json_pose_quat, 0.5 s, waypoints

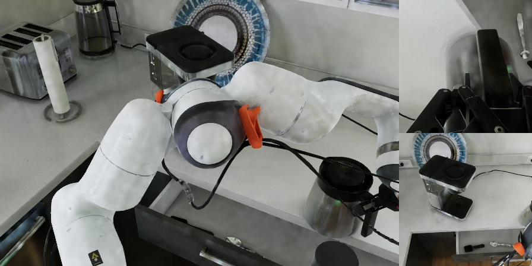R 635 157 120, -20 45 -87, -92 -39 1, 55. Camera 193 -501 909, 4 78 -63, 100 -5 0
{"arm": {"position": [0.635, 0.157, 0.120], "rotation": [0.136, -0.805, 0.535, 0.215], "gripper": 0.055}}

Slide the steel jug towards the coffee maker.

{"arm": {"position": [0.632, 0.158, 0.120], "rotation": [0.136, -0.804, 0.539, 0.210]}}
